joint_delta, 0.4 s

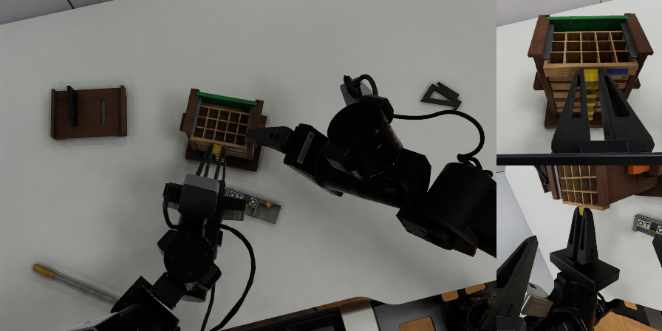R joints 40 95 -72 18 7 78, 302 -55 173, 48 57 -67, -37 -56 -74, 96. L joints -54 110 -33 -67 29 -4, 329 24 113, 89 -40 -20, -41 -91 -1, 14. Camera 160 20 839, 19 -5 -98, -24 -97 0

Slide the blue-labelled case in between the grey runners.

R500500500500500500501 L507512482506493501497
